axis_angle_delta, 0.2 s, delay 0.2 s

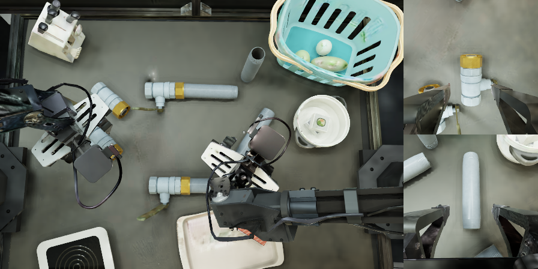R 84 -113 60, 52 -31 -80, -56 -83 -4, 58. L 101 204 85, -11 -14 -98, -70 72 -2, 52. Camera 15 -5 734, 15 -2 -99, 1 -100 2

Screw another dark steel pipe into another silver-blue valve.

right position: 0.7 -0.2 -0.6; rotation: -0.91 -0.41 -0.05 2.9; gripper: 5.9
left position: -0.1 0.4 -1.9; rotation: 0.83 0.50 -0.24 2.0; gripper: 5.2
